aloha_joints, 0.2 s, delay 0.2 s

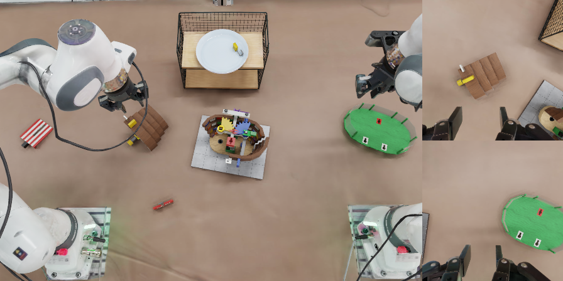R joints 24 -32 -7 -149 -3 120 21, 361 -408 281, 0 -1 -100, 0 -100 1, 34. L joints -40 -22 6 -145 1 126 -56, 349 284 259, 4 -2 -100, 36 -93 3, 48. Camera -41 28 1065, 32 2 -95, -1 -100 -3
[-0.706, -0.386, 0.104, -2.537, 0.024, 2.207, -0.986, 0.58, 0.426, -0.551, -0.119, -2.600, -0.054, 2.088, 0.359, 0.41]

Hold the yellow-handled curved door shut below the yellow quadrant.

[-0.594, -0.316, 0.103, -2.629, 0.024, 2.320, -1.296, 0.58, 0.426, -0.551, -0.119, -2.600, -0.054, 2.088, 0.359, 0.41]
